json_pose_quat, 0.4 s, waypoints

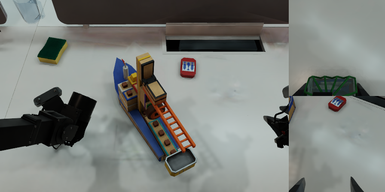R 323 -306 189, 65 40 -64, 53 -85 1, 51. L 385 253 31, 56 46 -69, 64 -77 0, 53. Camera -3 -8 719, 57 2 -82, 3 -100 0
{"right": {"position": [0.323, -0.306, 0.189], "rotation": [0.113, -0.872, -0.251, -0.406], "gripper": 0.051}, "left": {"position": [0.385, 0.253, 0.031], "rotation": [0.134, -0.865, -0.310, -0.372], "gripper": 0.053}}

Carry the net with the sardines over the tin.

{"right": {"rotation": [0.112, -0.871, -0.251, -0.407], "gripper": 0.052}, "left": {"position": [0.385, 0.253, 0.029], "rotation": [0.135, -0.865, -0.310, -0.371], "gripper": 0.013}}
